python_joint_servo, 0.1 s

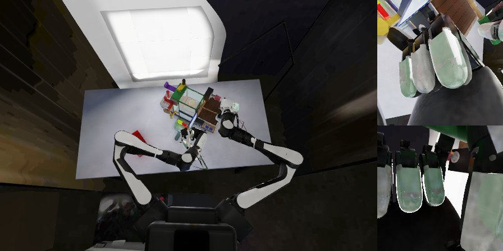R joints -1 -60 42 -69 -77 24, 448 -159 192, 31 60 -74, -90 43 -3, 18, tips 45 99 72, 49 54 77, 24 79 11, 36 79 -5, 51 78 -21. L joints 16 -87 27 75 73 59, 340 29 179, 49 52 -70, 53 -82 -24, 15, tips 20 -96 66, 22 -53 69, 16 -78 7, 32 -76 -5, 50 -74 -17. Camera 6 18 1191, 35 0 -94, 1 -100 1
right.servo_j([-0.023, -1.046, 0.730, -1.199, -1.351, 0.419])
right.gripper.move(0.018)
right.move_thumb(0.045, 0.099, 0.072)
right.move_index(0.049, 0.054, 0.077)
right.move_middle(0.024, 0.079, 0.011)
right.move_ring(0.036, 0.079, -0.005)
right.move_little(0.051, 0.078, -0.021)
left.servo_j([0.286, -1.517, 0.463, 1.309, 1.279, 1.033])
left.gripper.move(0.015)
left.move_thumb(0.020, -0.096, 0.066)
left.move_index(0.022, -0.053, 0.069)
left.move_middle(0.016, -0.078, 0.007)
left.move_ring(0.032, -0.076, -0.005)
left.move_little(0.050, -0.074, -0.017)

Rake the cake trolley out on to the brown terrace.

right.servo_j([-0.024, -0.986, 0.698, -1.199, -1.328, 0.406])
right.gripper.move(0.000)
left.servo_j([0.286, -1.510, 0.458, 1.300, 1.297, 1.038])
left.gripper.move(0.000)
